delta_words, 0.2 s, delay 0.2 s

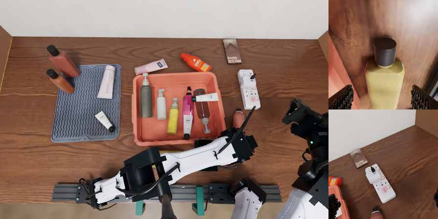R 407 452 175, 31 39 87, 91 14 -39, 93. L 133 696 73, -26 97 1, -1 1 -100, 56. Camera 802, 1 93 36, 100 -2 0

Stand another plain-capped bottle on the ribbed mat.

R right 0 L left 14 down 46 tipaway 0 close 1
